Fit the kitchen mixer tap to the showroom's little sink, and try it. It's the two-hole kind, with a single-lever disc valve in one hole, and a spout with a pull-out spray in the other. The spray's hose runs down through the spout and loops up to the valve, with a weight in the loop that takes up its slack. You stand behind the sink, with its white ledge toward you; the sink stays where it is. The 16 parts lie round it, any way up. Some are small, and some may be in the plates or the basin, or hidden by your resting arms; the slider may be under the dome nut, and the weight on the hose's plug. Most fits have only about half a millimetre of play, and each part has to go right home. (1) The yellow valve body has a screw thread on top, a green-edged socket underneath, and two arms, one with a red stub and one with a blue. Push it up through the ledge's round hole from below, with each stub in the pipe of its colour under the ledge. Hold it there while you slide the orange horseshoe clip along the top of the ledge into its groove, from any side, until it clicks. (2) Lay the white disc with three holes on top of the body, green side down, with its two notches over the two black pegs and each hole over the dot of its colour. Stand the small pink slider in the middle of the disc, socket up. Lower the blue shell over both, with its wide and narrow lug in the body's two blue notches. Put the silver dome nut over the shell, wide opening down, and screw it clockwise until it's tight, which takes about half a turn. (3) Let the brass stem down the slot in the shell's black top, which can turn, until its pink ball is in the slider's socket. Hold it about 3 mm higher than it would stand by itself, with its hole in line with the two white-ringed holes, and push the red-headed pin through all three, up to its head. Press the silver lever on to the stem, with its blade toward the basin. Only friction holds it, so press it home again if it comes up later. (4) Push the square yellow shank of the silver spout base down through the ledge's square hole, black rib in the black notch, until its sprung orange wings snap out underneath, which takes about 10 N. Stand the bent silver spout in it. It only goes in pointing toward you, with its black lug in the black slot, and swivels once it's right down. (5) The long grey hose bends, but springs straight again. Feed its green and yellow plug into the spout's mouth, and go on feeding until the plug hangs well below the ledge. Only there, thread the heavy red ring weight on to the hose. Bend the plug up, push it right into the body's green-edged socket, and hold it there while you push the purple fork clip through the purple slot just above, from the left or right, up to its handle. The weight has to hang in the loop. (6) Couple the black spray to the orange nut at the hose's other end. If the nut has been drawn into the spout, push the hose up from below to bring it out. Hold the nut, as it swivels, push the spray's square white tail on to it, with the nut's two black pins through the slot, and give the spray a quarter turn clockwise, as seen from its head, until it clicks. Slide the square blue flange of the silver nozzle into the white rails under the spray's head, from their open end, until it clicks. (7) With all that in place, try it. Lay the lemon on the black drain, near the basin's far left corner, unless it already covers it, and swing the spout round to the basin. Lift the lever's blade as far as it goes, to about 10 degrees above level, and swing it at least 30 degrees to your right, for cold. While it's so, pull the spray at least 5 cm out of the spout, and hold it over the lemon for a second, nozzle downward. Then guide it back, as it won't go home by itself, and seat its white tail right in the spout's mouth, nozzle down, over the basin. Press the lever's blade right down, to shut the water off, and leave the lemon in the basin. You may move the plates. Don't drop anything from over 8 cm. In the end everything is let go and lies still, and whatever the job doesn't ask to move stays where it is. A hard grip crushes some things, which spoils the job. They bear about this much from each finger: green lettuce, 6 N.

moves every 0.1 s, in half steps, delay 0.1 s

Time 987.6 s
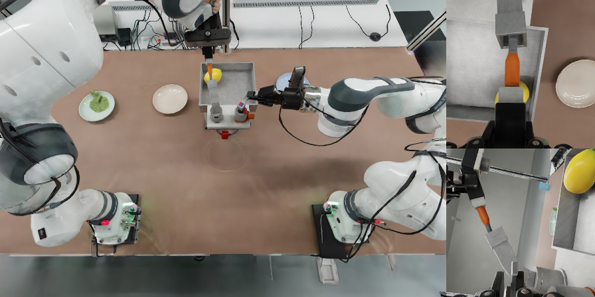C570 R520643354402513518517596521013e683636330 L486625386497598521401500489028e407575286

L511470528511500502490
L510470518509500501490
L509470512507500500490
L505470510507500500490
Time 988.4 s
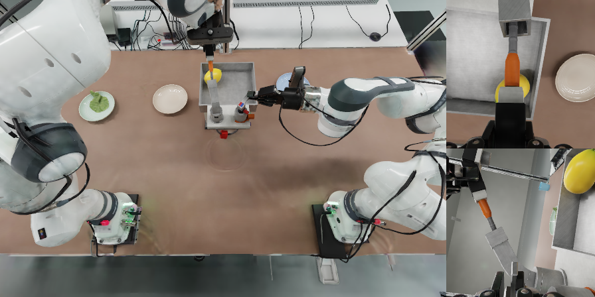C570 R520643354402513518517596521013e683636330 L486624389496597524401498488028e410577287

L504472509
L505474508
L505474508
L505472508
L505472508
L505474508
L507474509
L507474509505500499490
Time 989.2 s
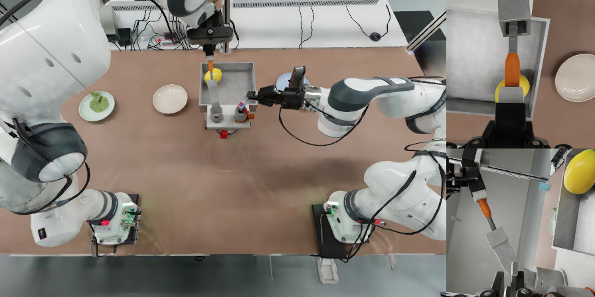C570 R520643354402513518517596521013e683636330 L486624389496597524401498488028e410577287

L507474509
L505472508
L505472508
L503476507
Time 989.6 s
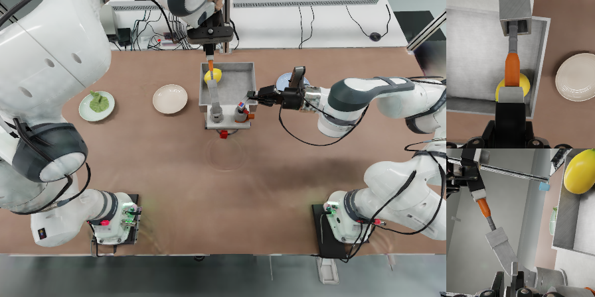C570 R520643354402513518517596521013e683636330 L486624390496597524401499488028e410577287

L503480507
L503482507
L503482507
L503482507
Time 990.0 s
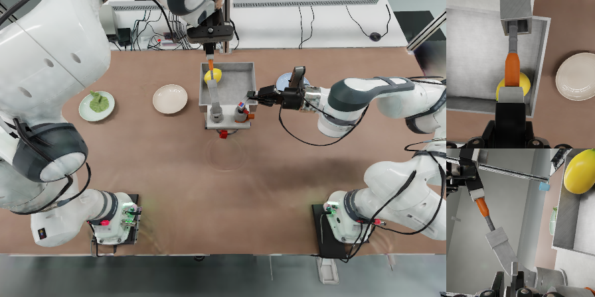C570 R520643354402513518517596521013e683636330 L486623390496597524401499488028e410577287

L503482507
L501484505
L501488503
L500496500
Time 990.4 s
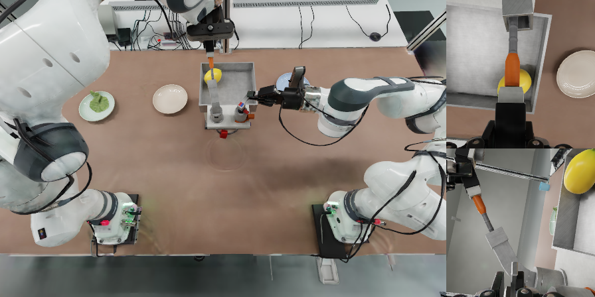C570 R520643354402513518517596521013e683636330 L487621391496597526401500488028e410578288

hold
hold
L502502497
L502502497
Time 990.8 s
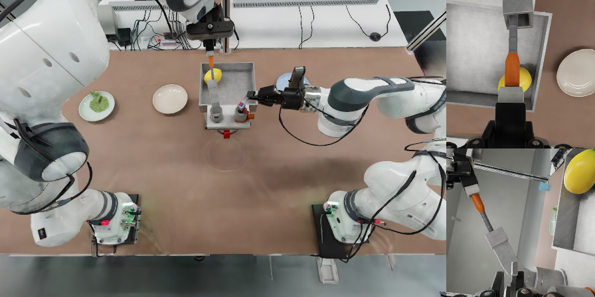C570 R520643354402513518517596521013e683636330 L487621391497597526401500488028e410578288

L502502497
L500502496
L500502496
L499502497
L498504492502498501490
L497506489503498502490
L494510483506496501490
L491514476509492501490
L490516473509492501490
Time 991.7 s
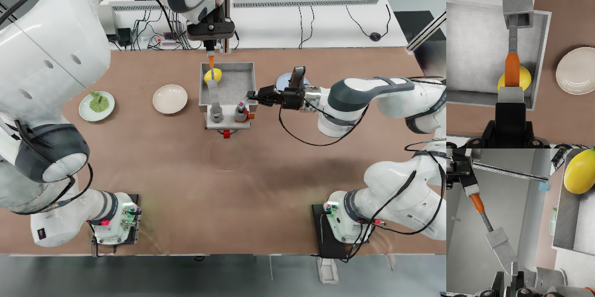C570 R520643354402513518517596521013e683636330 L487621391495596528401498488028e410578287

L488518465508490498490
L485518458508490495490
L484518457506492494490
L483520455506494494490
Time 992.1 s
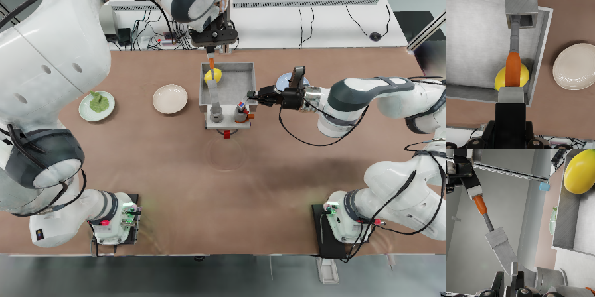C570 R520643354402513518517596521013e683636330 L487621390492594532401497484028e410576285

L484522453506494494490
L485524451506494494490
L487522455503496495490
L489524456501496494490
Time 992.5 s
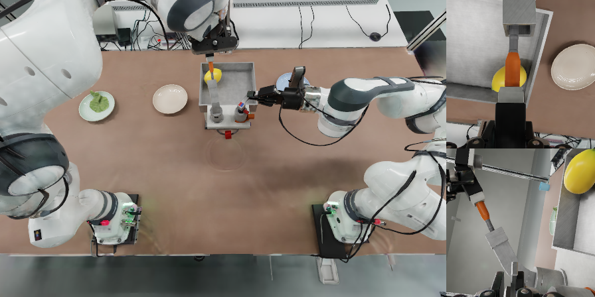C570 R520643354402513518517596521013e683636330 L486623387491593536402498481028e406574282

L492524458
L493526456
L495526457
L496526456
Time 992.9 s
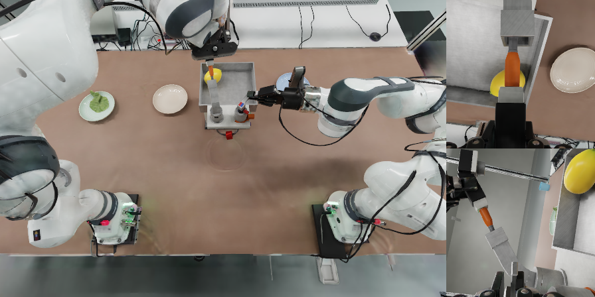C570 R520643354402513518517596521013e683636330 L485625385491593537402498479028e404572280

L496524456
L497524454
L497520458
L497520458
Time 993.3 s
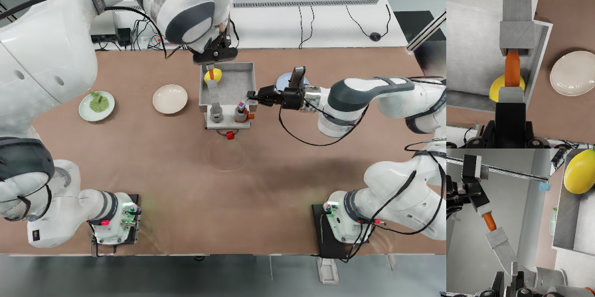C570 R520643354402513518517596521013e683636330 L486627382491593536402498479028e403572279

L497520458
L496518460
L498518461
L497514463
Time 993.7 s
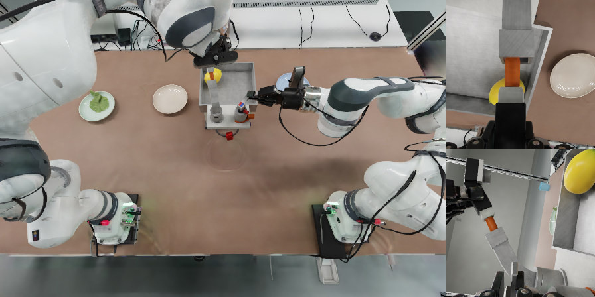C570 R520643354402513518517596521013e683636330 L486628381491593536402498479028e402571279

L497514466
L496512467
L495512469
L495510469
L495510469
L495510469
L495510469
L497510470
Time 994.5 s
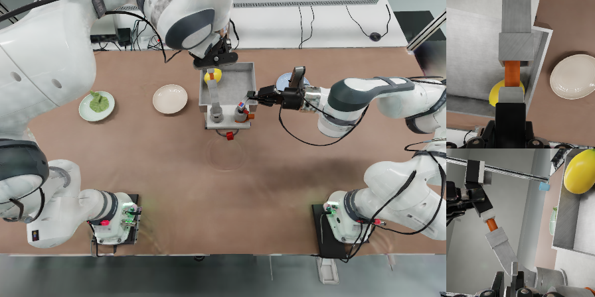C570 R520643354402513518517596521013e683636330 L486628380491593537402499479028e402571279

L495512469
L492516474
L491518480
L490520485
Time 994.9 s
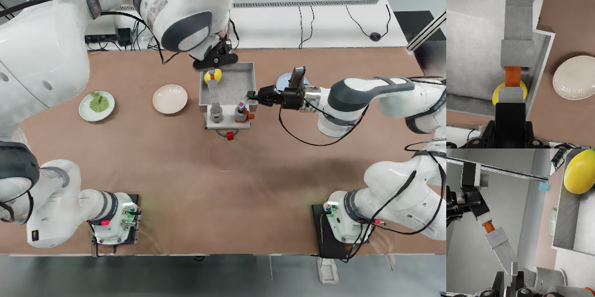C570 R520643354402513518517596521013e683636330 L487627378493592538402501479028e400570278

L490520485
L490518485
L490518485
L490518485
L490518485
L490518485
L491514488
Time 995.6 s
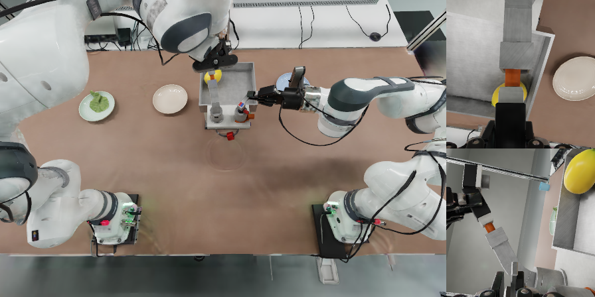C570 R520643354402513518517596521013e683636330 L486628378493593537402501479028e399570278

L493508491
L495502497
hold
hold
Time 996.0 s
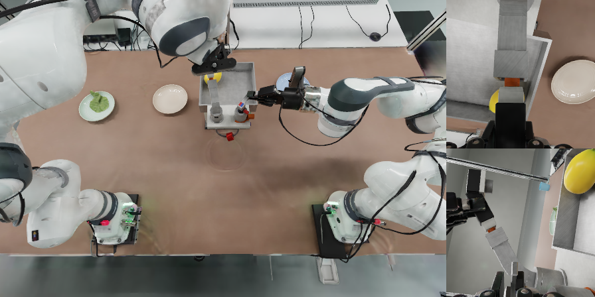C570 R520643354402513518517596521013e683636330 L486630376493593536402501479028e398569277

hold
hold
hold
hold
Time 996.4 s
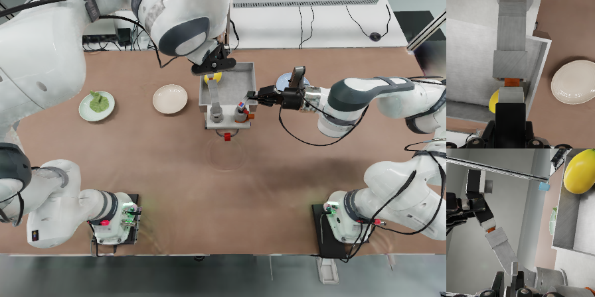C570 R520643354402513518517596521013e683636330 L485630376493593536402501479028e398569277

hold
L502502497502500504490
L505506491503500507490
L505506491503500507490
L504508489
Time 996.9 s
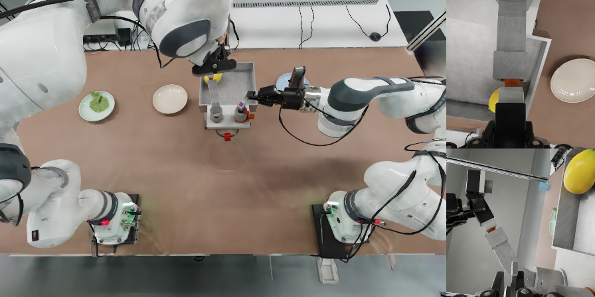C570 R520643354402513518517596521013e683636330 L486630376492592538402500480028e398569277

L503510488
L501512487
L501512487
L501512487
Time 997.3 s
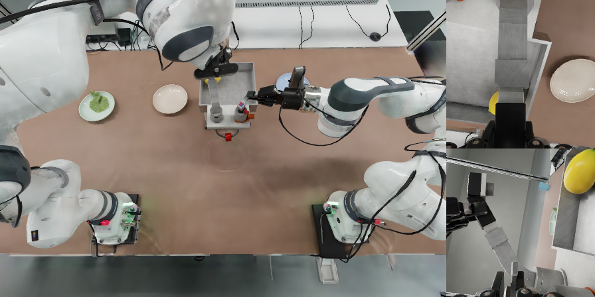C570 R520643354402513518517596521013e683636330 L486631375491592538402499480028e398569277

L501512487
L502512485
L501514482
L501514482
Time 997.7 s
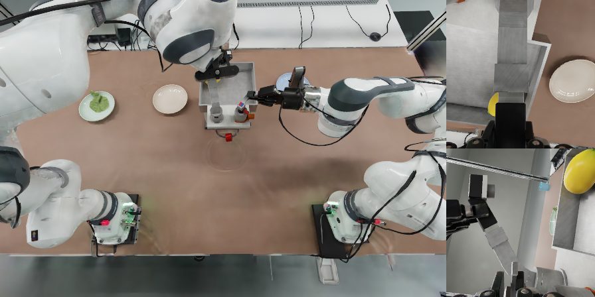C570 R520643354402513518517596521013e683636330 L486632374490592539402498479028e398569276

L501516482
L501516482
L502518480
L502518480
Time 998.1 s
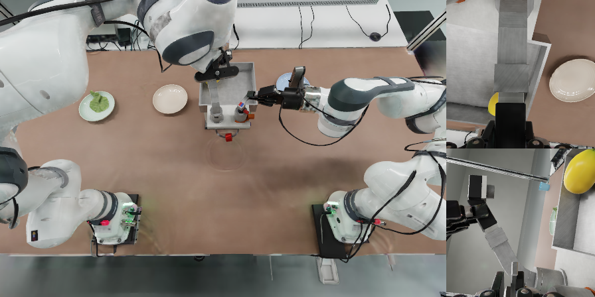C570 R520643354402513518517596521013e683636330 L486631374491591539402499479028e397569276

L504518481
L503518483
L503518483
L503518483
L503518483
L503518483
L503518483
L503518483
L502518485
L502518485
L502518485
L502518485
L502518485
L502518485
L502518485
L502518485
L502518485
L504518486
L504518486
L504518486
L504518486
L504518486
L504518486
L504518486
L504518486
L504518486
L503518483
L503518483
L503516479
L503516479
L504518477
L503518479
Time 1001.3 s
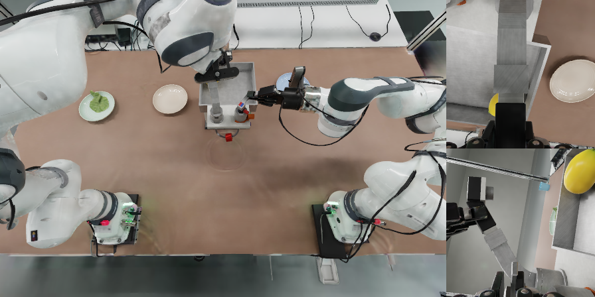C570 R520643354402513518517596521013e683636330 L487632373491591539402499480028e397569276

L503514483
L500510488
L499508490
L499508490
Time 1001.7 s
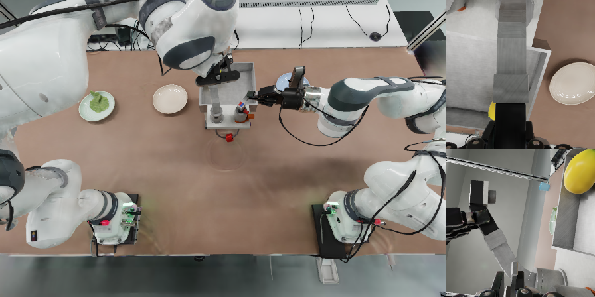C570 R520643354402513518517596521013e683636330 L487633371490592539402499480028e397569276

L499508490
L501508491
L501508491
L501508491
L501508491
L501508491
L500504496498500499530
L499500502500500500530
L500500500500500500530
L501496503500500500522
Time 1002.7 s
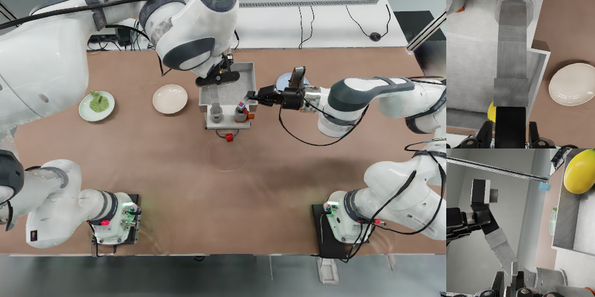C570 R520643354402513518517596521013e683636330 L487634371490592539402498479042e397569276

L500490507501500498510
L500486512
L500486512
L500484512
L500484512
L500484512
L500484512
L500484512
L500486512
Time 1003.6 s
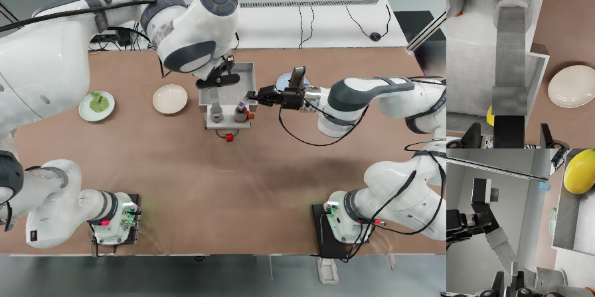C570 R520643354402513518517596521013e683636330 L487634370490592538402498480058e397569275

L500488512
L500492512
L502496513
L502496513
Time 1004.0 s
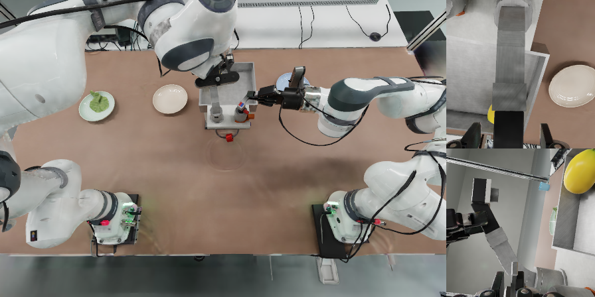C570 R520643354402513518517596521013e683636330 L487633370491592538402499480058e396568275

L503498511
L503498511
L503498511
L503498511
L503498511
L502498508
L502498508
L503498507
L504498505
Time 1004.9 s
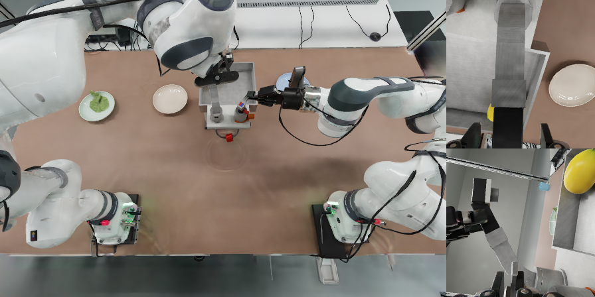C570 R520643354402513518516596521013e683636330 L487633371491592539402499479058e396568276

L504500505
L504500505
L504500505
L504500505
R501502503495500504500 L504492500
R504506505489500507500 L505484496
R505510508482500515500 L505468487
R507514511476498521500 L507454476
R509516512471498525500e521586489 L506444466
R512512512473500526500e521584485 L505442461
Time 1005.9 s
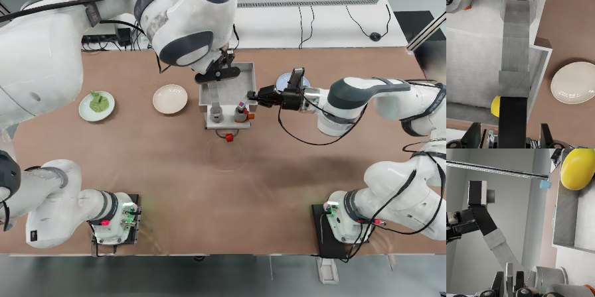C570 R520645355402510517512598515013e684642330 L488628371492591540402501479058e396568275

R511510509479500520500 L503454464
R511510502478500517500 L499460467
R509508496479500515500 L497468470
R509506496482500515500 L496470472
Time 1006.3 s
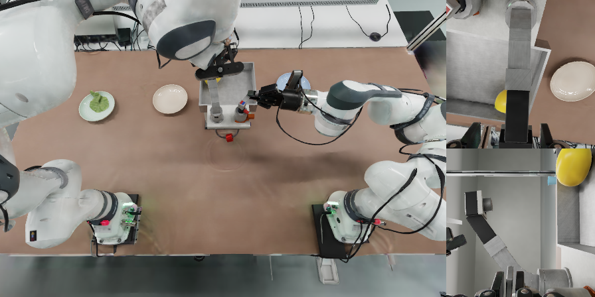C570 R521646357401502516502600504013e685652328 L489621367492591540402501479058e396568275

R508506495486500512500 L495478474
R508506495486500512500 L494480475
R508506495485500514500e511532486 L494482475
R508506495485500514500e511522486 L494484475
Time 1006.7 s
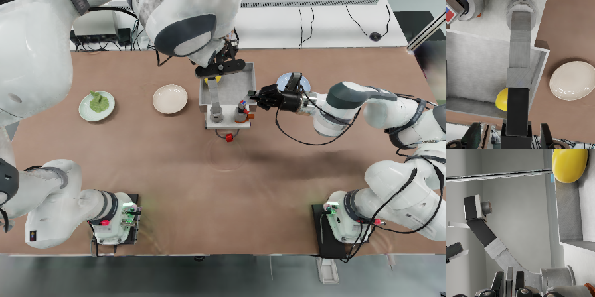C570 R521647358401497516497600498013e685658327 L490618366492591540402501479058e396568275

R510510492483498513500 L494484475
R510510487483498513500 L494484475
R511508486484498511500 L495488478
R509508485484498511500 L493492480
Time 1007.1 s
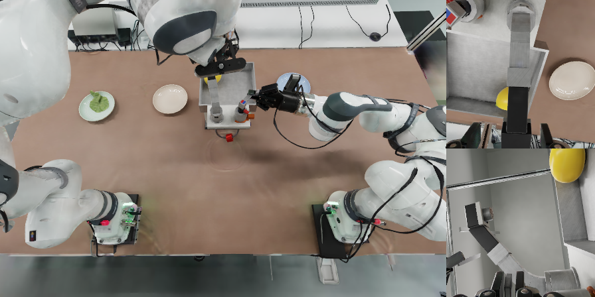C570 R522648359402492517490599491013e686662326 L490616365492591540402501479058e396568274

R509506482485498510500 L492494481
R508504484489498507500 L492496481
R508504484492498505500 L492496481
R507504485493498503500 L492496481
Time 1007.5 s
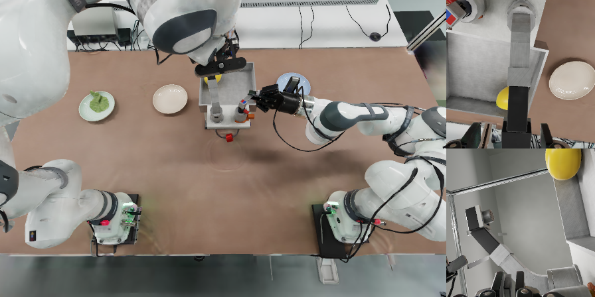C570 R522649359402489517486598486013e686664326 L490616365492591540402500479058e396568274

R507504485495498501500 L495496485
R507504485 L496496491
R507504485 L498498496
R507504485
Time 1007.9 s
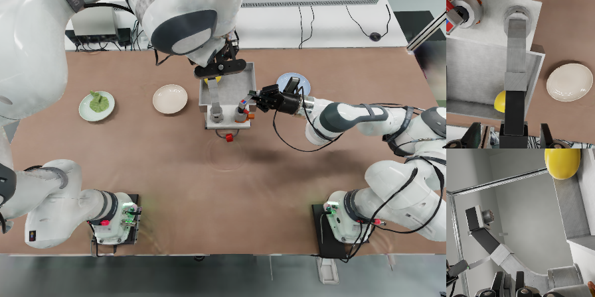C570 R522649359402489517486598485013e686664325 L489616363491592539402499479058e396568274

R507504485
R505504487
R504504486
R503504488
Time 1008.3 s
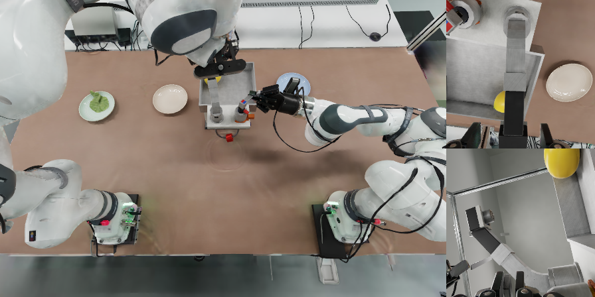C570 R522649359402488517485598484013e686664325 L489616363491592539402499479058e396568274

R502504489
R502504489
R502504489
R501506491
R501508491
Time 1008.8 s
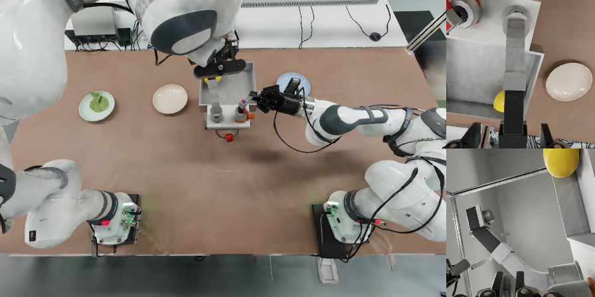C570 R523649358402488517485597483013e687665325 L489615363491592539402499479058e396568274

R500510493
R500514493
R500514493
R500512493
R500512493
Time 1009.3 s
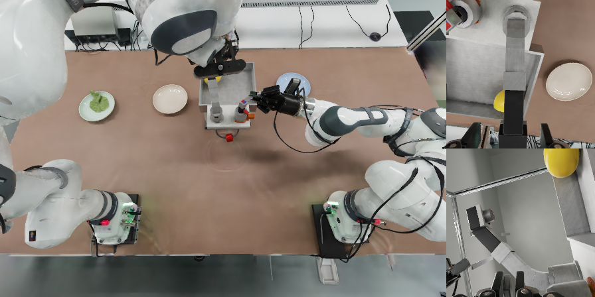C570 R523649358402487517484597484013e687665325 L489615363491592539402499479058e396568274

R498512492
R498512492
R498512492
R498512492
R498512492
R500512493
R499512495
R499512495
R497512493
R499506497500498500521
R499500502502498501521
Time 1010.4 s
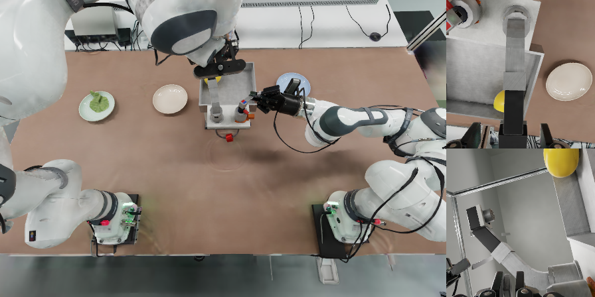C570 R523649358402487517484597484013e687665325 L489615363491592539402499479058e396568274

R499500502500498500520
R500494507500500500509
R501490510
R501490510
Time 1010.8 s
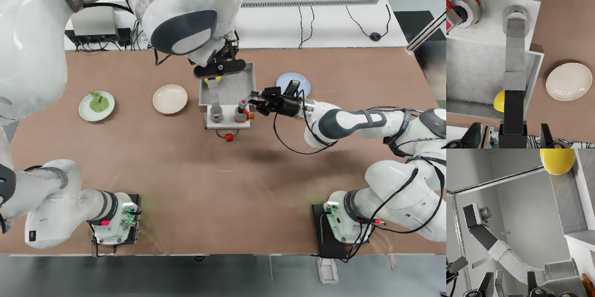C570 R523650357402487517484597483034e687665324 L489615363491592539402499479058e396568274

R501490510
R501490510
R501492510
R499492509
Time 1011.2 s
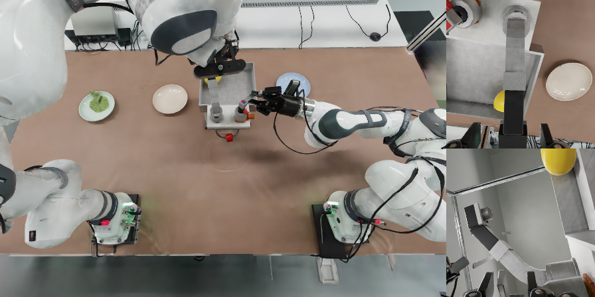C570 R523650357402487517484597483034e687665324 L489615363491592539402499479058e396568274

R498494508
R497496505
R497498505
R497498505
R497498505
R497498505
R496498502
R496498502
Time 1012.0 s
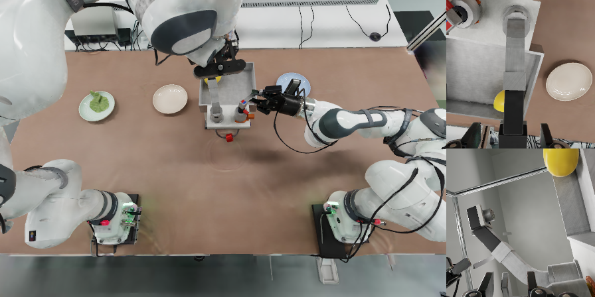C570 R523649358402486517484597483034e687665324 L489615363491592539402499479058e396568274

hold
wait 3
R497502501
R497502501
hold
